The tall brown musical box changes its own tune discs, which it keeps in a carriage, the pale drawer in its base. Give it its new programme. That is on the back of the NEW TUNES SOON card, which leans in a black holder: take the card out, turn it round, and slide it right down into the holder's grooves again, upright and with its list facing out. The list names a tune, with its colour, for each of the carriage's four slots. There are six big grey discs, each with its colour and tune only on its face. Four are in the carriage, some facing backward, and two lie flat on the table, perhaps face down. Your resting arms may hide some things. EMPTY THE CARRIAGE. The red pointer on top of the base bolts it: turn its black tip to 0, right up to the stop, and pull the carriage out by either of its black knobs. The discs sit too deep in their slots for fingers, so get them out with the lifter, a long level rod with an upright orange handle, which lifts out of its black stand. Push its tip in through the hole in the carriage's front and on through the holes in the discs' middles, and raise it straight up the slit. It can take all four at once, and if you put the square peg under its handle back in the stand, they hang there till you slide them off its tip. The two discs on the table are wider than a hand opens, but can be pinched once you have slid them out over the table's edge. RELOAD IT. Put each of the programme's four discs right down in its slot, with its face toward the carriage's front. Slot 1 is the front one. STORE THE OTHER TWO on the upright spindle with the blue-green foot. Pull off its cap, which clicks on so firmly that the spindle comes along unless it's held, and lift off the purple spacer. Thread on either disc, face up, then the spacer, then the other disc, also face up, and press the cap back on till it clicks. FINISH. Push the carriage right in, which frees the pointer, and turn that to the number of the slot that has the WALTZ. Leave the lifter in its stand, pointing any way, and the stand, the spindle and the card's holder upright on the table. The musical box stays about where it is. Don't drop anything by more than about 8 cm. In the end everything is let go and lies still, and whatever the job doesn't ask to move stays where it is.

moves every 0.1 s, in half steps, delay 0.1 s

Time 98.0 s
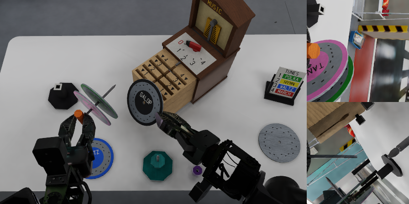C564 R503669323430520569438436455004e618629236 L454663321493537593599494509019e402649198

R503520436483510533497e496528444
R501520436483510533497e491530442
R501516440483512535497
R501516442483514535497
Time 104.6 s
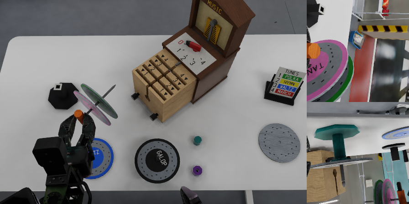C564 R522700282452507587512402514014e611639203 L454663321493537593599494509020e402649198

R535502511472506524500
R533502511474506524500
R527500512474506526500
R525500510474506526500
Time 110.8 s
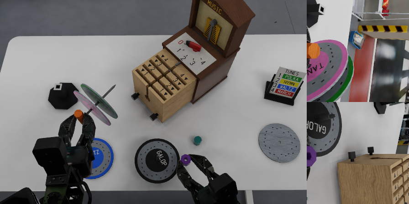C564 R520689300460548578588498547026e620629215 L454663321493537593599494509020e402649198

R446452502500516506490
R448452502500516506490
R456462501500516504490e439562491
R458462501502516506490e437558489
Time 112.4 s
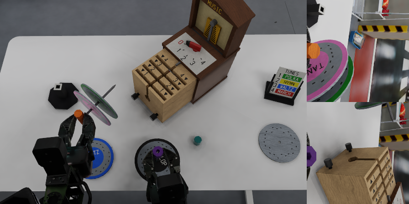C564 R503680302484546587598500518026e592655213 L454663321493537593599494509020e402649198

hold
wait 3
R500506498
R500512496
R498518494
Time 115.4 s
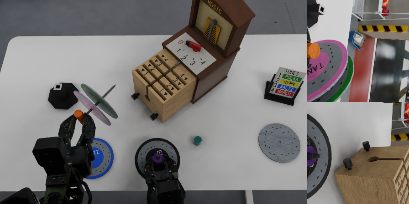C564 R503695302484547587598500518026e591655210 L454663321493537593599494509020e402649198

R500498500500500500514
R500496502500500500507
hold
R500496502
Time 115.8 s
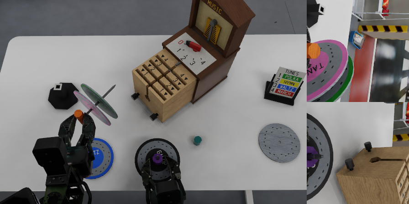C564 R503695301484548586598500518041e591656210 L454663321493537593599494509020e402649198

R500494502
R500496502
R503480482
R507462461
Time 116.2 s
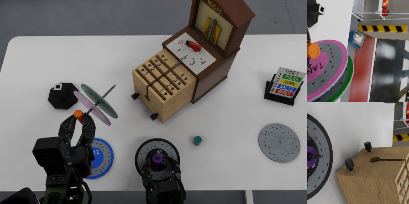C564 R503694301485547587598499518041e591655210 L454663321493537593599494509020e402649198

R489438467500494500500
R475424484498490500500
R458410521502484502500
R448406550502478502500
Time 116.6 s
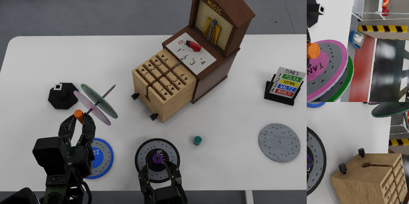C564 R500683296481549585597499523041e592655211 L454663321493537593599494509020e402649198

R451410560504478500500
R454412558506480502500e451516568
R460428547504478500500e457510564
R463436543502478500500
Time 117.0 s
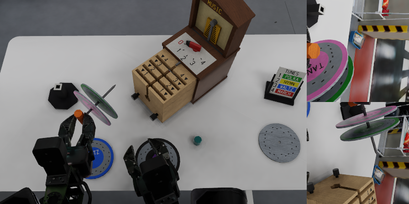C564 R491668305467549581592498539041e585658224 L454663321493537593599494509020e402649198

R473444538504478500500
R477454534502478500500
R484472531500480496500
R486476531502480496500
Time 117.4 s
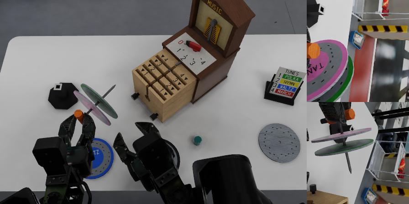C564 R484657311454549574584497555041e581656237 L454663321493537593599494509020e402649198

R488482525500480498500
R494486523500480496500
R498492520500480496500
R498494520500480496500
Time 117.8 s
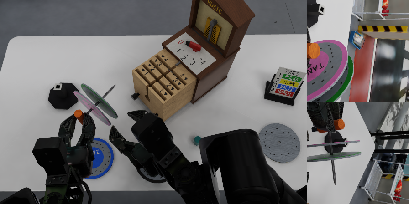C564 R480652313442548566574496568041e583652246 L454663321493537593599494509020e402649198

R501496518500490496500
R502496520
R495496514e502484524
R495496512e502482526
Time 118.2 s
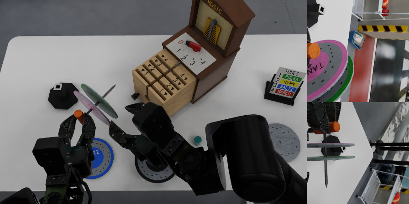C564 R479650316438549562569495573041e585648252 L454663321493537593599494509020e402649198

R497500512
R495500512
R497502508
R500506506
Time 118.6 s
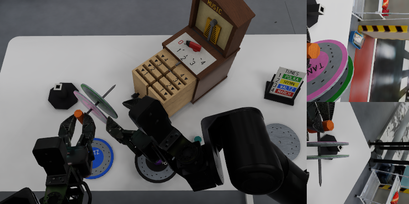C564 R478648317438549562569494572041e584646255 L454663321493537593599494509020e402649198

R502508506
R502508506
R502510504
R502510504
R500506504
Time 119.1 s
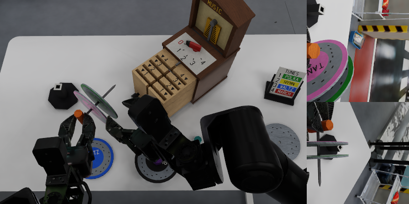C564 R478648318439549562569494572041e584646255 L454663321493537593599494509020e402649198

R500504502
hold
hold
hold
R493508509498494498470
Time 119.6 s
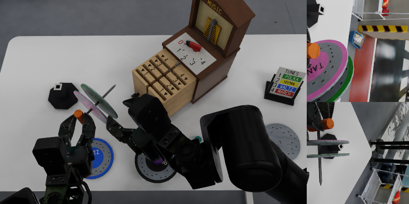C564 R478648318439549562569495572041e584646256 L454663321493537593599494509020e402649198

R485516519496490498470
R486516527498494498477
R488514523500496500491
R487512515
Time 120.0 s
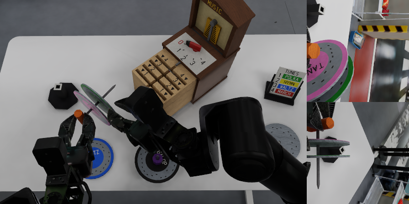C564 R475651321436551558565496576014e584644258 L454663321493537593599494509020e402649198

R491512515
R491510511
R489506511
R489504509
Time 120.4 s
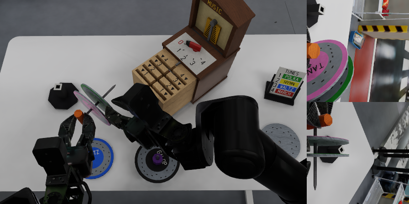C564 R473654324436551557564496576013e583644259 L454663321493537593599494509020e402649198

R489504509
R489506509
R489506509
R491506509
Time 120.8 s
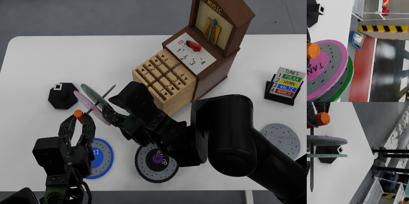C564 R471655325436551557564496576013e582644260 L454663321493537593599494509020e402649198

R491504509
R494502504
hold
hold
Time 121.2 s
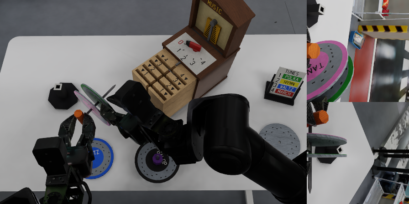C564 R470656326436551557564496576013e581644260 L454663321493537593599494509020e402649198

hold
R498498502500500500487
R500498502500500500487
R500500500500500500492
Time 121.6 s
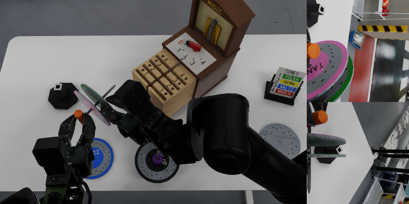C564 R470656327436551557564496576006e581644260 L454663321493537593599494509020e402649198

hold
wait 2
R515500517
R531498536
R544496553
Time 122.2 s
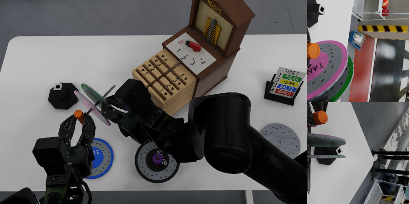C564 R471656328435551556563496577004e582643261 L454663321493537593599494509020e402649198

R544496555
R542496553
R542494551
R544484547
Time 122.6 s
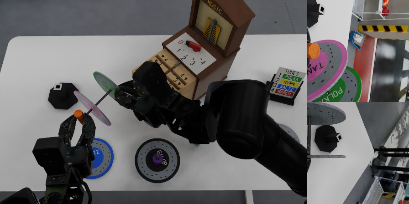C564 R478656337435551556564496577004e587639262 L454663321493537593599494509019e402649198

R544474543500504498497
R540454529498506498497
R537440515496508498497
R535440511496510498497
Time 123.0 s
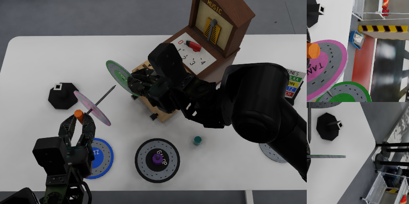C564 R487651342438554557566497575004e590635265 L454663321493537593599494509019e402649198

R533450509498510498497
R533466509496510498497
R531474510496508498497
R527480510496508500497e517476509
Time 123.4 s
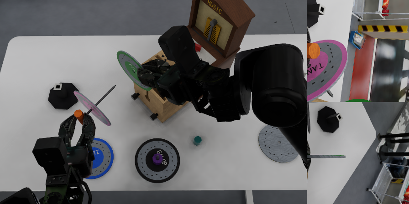C564 R493643343442557558570498571004e589632268 L454663321493537593599494509019e402649198

R527486508496510498497e523472508
R529498508496510496497
R521500506496508496497
R516504505496508498497
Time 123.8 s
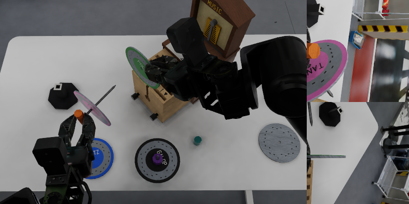C564 R498641344447560560574500567004e592628269 L454663321493537593599494509019e402649198

R514506505496506498497e516484501
R508504503e518482501
R512506505
R510508503
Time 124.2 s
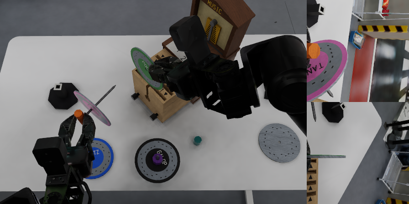C564 R500642344449562560576500565004e594626269 L454663321493537593599494509019e402649198

R506506502
R506506500
R508506499e517494493
R506502500e517492493
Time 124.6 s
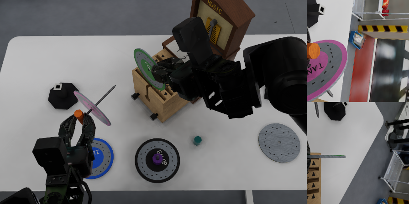C564 R502644345449562560577501564004e595626268 L454663321493537593599494509020e402649198

R500498496
R494492496
R494492494
R494492494
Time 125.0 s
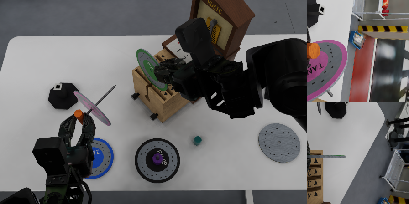C564 R503645345450562560577501564004e597625268 L454663321493537593599494509020e402649198

R496494496
R498496498
hold
hold
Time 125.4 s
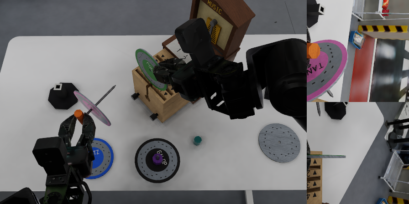C564 R503645345449562560577500564004e597625268 L454663321493537593599494509020e402649198

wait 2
R498504500
R496510500502500498497
R496518500
R494520496
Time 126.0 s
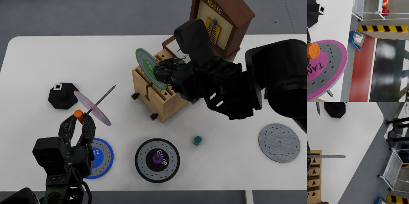C564 R503645346450562561577499564004e597626267 L454663321493537593599494509020e402649198

R496520496
R498518496
R500522496
R502524498
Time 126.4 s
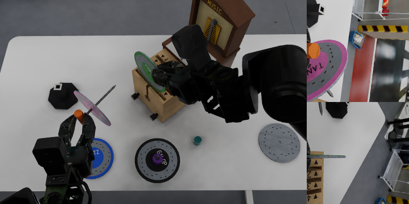C564 R502648345450561561577499564004e597627266 L454663321493537593599494509020e402649198

R502532500
R502538500
R502548498
R502554496
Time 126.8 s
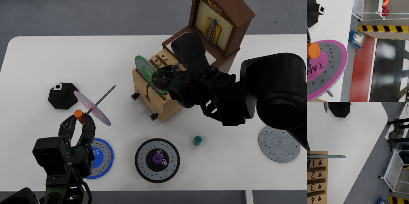C564 R502654346450561561577499564004e597629264 L454663321493537593599494509020e402649198

R502552496
R502546496
R502538498
R504544496
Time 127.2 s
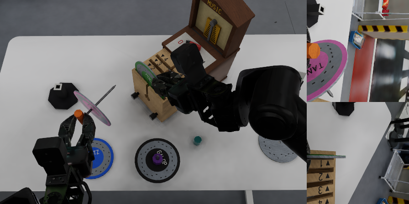C564 R502661346449560562577499564004e598632261 L454663321493537593599494509020e402649198

R504544494
R504540494
R504534498
R506534498
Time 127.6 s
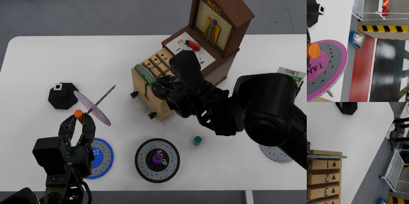C564 R501665346449560562576498564004e598633260 L454663321493537593599494509020e402649198

R506534496
R506534498
R506530498
R506528498
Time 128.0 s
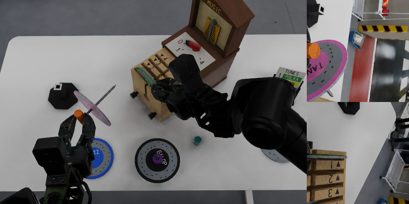C564 R501668345449560562576498565004e599634259 L454663321493537593599494509020e402649198

R506530498
R506528498
R506522498
R506518498
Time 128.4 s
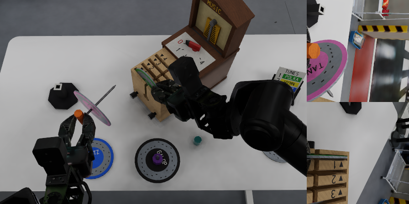C564 R501670345449560562576498565004e599634258 L454663321493537593599494509020e402649198

R506518498
R506516500
R506516500
R506512500
R504506500
